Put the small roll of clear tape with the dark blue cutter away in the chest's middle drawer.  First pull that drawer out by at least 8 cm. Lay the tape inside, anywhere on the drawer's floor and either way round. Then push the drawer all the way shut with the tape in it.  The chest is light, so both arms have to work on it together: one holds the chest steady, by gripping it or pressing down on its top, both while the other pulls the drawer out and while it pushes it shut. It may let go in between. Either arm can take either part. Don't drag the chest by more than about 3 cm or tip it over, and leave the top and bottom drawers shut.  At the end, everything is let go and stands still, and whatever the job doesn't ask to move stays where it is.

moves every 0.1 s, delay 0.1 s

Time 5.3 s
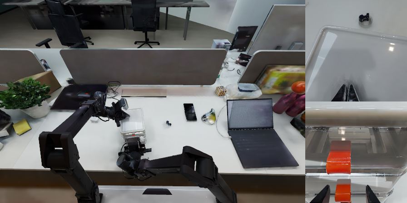C547 R473686347489534593599497513040 L464665374573563528534503406000

R496501500 L498511496497500502500
R496500500499498501460 L498511496496500502500
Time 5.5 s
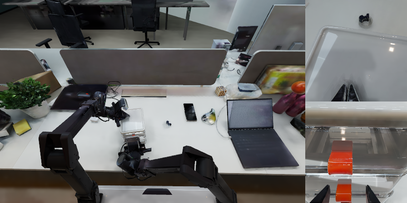C547 R473687347489534593599496514040 L464665374573562528534503406000

R496500500499498501460 L498511496496500503500
R497500500499498501474 L498511496496500503500
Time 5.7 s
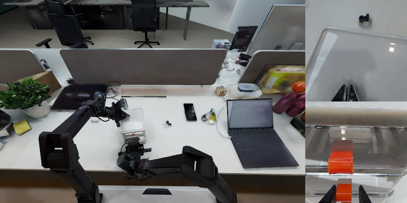C547 R472687347487535593599497515007 L464665374573562528533503406000

R499500500500500500494 L498511496496500503500
R499500500500500500494 L498511496496499503500
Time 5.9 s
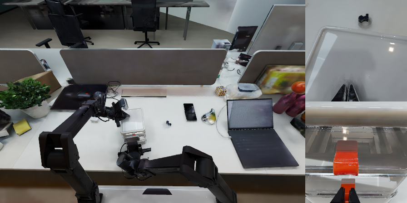C547 R472687347487535593599497515007 L464665374573562528533503406000

R499500500500500500494 L498511496496499503500
R501500486 L498511496496499503500
R504500472 L498511496496499503500
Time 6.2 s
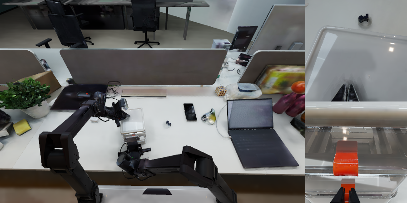C547 R472687347487535593599497515007 L464665374573562528533503406000

R506501460 L498511496496499503500
R506501458 L497511497496499503500
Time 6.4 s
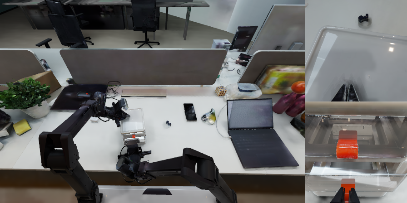C547 R473687342487534593599497514007 L464665374573562528533503406000

R505501467 L497511497496499503500
R505501469 L497511497496499503500
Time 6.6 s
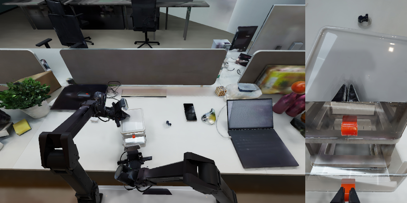C547 R474687335487534593599497514007 L464665374573562528533503406000

R505502471 L497511497496499503500
R505502472 L497511497496499503500
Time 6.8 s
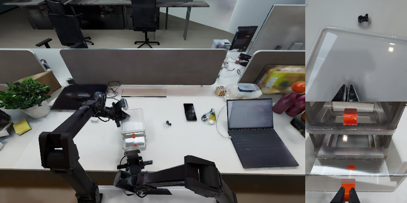C547 R474686330487534593599497514007 L464665374573562528533503406000

R504502478 L497511497496499503500
R504502482 L497511497496499503500
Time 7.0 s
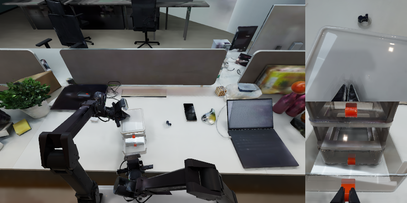C547 R475686325487533593599498514007 L464665374573562528533503406000

R504502484 L497511497496499503500
R503502486 L497511497496499503500
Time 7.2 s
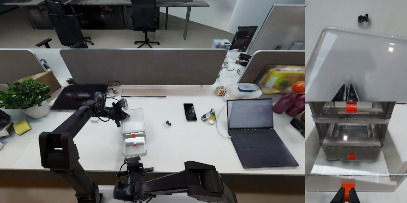C547 R475686323487533593599498514007 L464665374573562528533503406000

R503502488 L497511497496499503500
R503502490 L497511497496499503500
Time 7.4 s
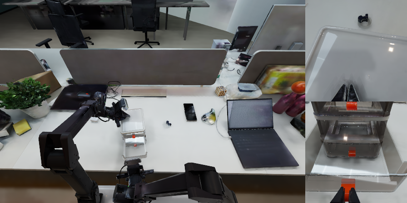C547 R476686320487533593599498514007 L464665374573562528533503406000

R503502490 L497511497497499503500
R503502491 L497511497496499503500
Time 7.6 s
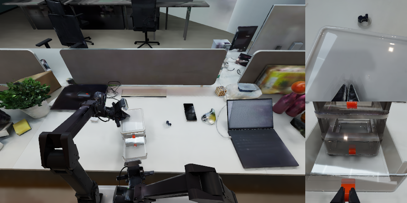C547 R476686319487534593599498514007 L464665374573562528533503406000

R502502492500499499524 L497511497496499503500
R502502494500499499524 L497511497496499503500
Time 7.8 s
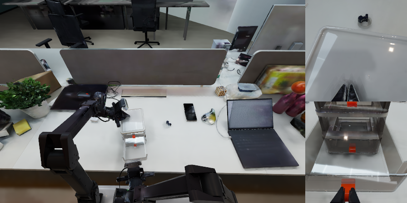C547 R476686317487534593599498515009 L465665374573562528533503406000

R502502496500500499518 L497511497496499503500
R502501498 L497511497496499503500
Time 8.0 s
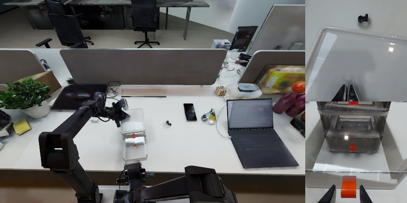C547 R476686316486534593599498515028 L465665374573562528533503406000

R502501499 L497511497496499503500
R502501499 L497511497496499503500
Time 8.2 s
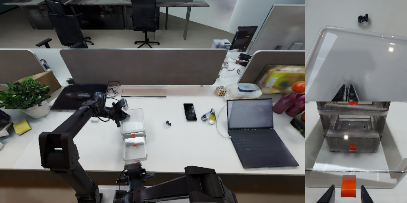C547 R476686316487534593599498515029 L465665374573562528533503406000

R502501499 L497511497496499503500
R502501499 L497511497496499503500
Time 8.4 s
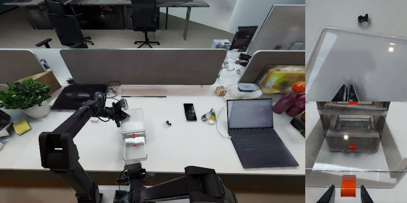C547 R476686316487534593599498515029 L465665374573562528533503406000

L497511497496499503500
L497511497496499503500
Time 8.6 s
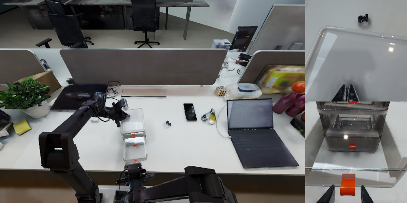C547 R476687316487534593599497515029 L465665374573562528533503406000

L497511497496499503500
L497511497496499503500
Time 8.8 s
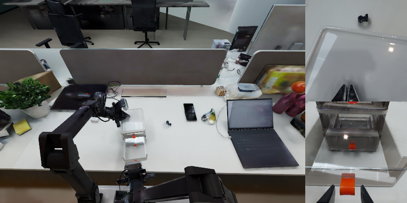C547 R476687316487534593599497515029 L465665374573562528533503406000

R501490495494500499540 L497511497496499503500
R502481491489500498540 L497511497496499503500
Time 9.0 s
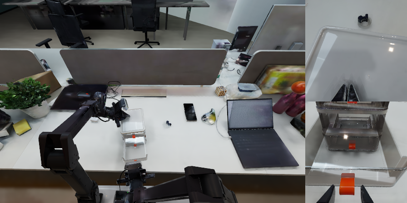C547 R477687316487535593599497515036 L465665374573562528533503406000

R506472489483499497529 L497511497496499503500
R510469490480497497509 L497511497496499503500
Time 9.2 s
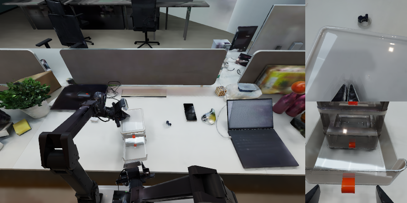C547 R477683314488542590599496515066 L465665374573562528533503406000

R520480504482494496500 L497511497496499503500
R526491518486491496500 L497511497496499503500
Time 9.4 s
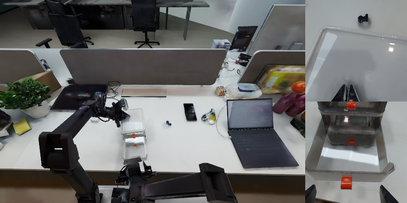C547 R479677313486552584598497518071 L465665374573562528533503406000

R526498524488489496500 L497511497496499503500
R522497523490488497500 L497511497496499503500
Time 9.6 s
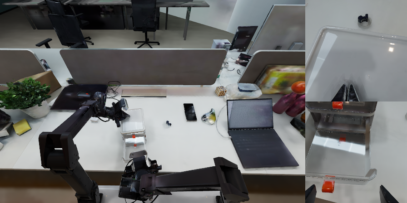C547 R486676317485560579597495522071 L465665374573562528533503406000

R521496522490487498500 L497511497496499503500
R522497524490487498500 L497511497496499503500
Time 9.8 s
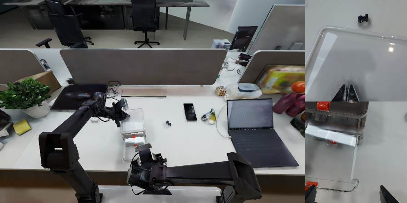C547 R491676321482565574596495528071 L465665374573562528533503406000

R511497515494490499500 L497511497496499503500
R510499516495490499500 L497511497496499503500
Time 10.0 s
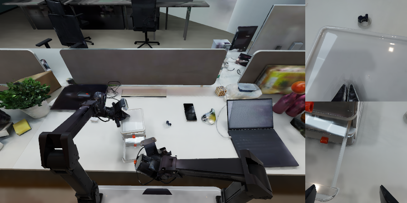C547 R496676326479570569594495534071 L465665374573562528533503406000

R514501519493488499500 L497511497496499503500
R521499528492488499500 L497511497496499503500
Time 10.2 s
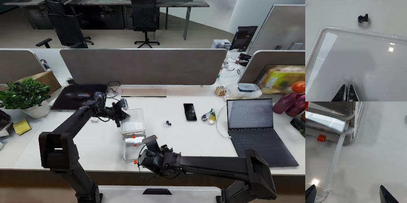C547 R499677329477573565592495539071 L465665374573562528533503406000

R511497518495490500500 L497511497496499503500
R509500517496489500500 L497511497496499503500
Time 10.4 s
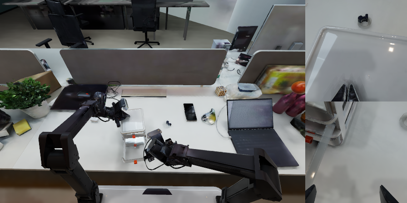C547 R504677334475576560590496543071 L465665374573562528533503406000

R511502523495488499500 L497511497496499503500
R516502531495487499500 L497511497496499503500
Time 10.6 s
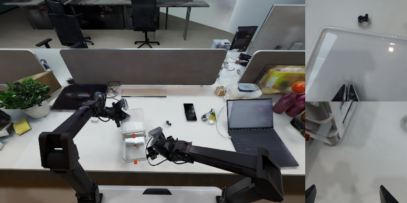C547 R506678337473578556588496548071 L465665374573562528533503406000

R507499520497489500500 L497511497496499503500
R504501521498489501500 L497511497496499503500
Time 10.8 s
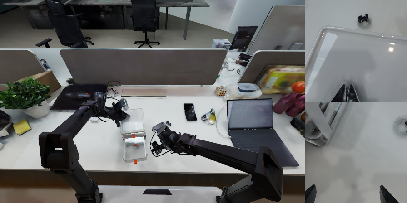C547 R511679343472581552585496552071 L465665374573562528533503406000

R505504527497488501500 L497511497496499503500
R510506535497488500500 L497511497496499503500
